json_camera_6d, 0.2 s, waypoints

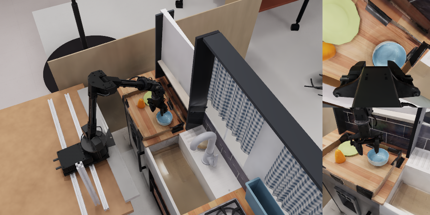R -14 15 1381, 8 64 77, 84 37 -39, 41. Camera 1175, 0 -59 -80
{"arm": {"position": [-0.014, 0.015, 1.381], "rotation": [0.537, -0.674, 0.508, 0.840, 0.373, -0.393], "gripper": 0.041}}

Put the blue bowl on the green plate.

{"arm": {"position": [-0.014, 0.019, 1.385], "rotation": [0.534, -0.680, 0.503, 0.842, 0.370, -0.393], "gripper": 0.040}}
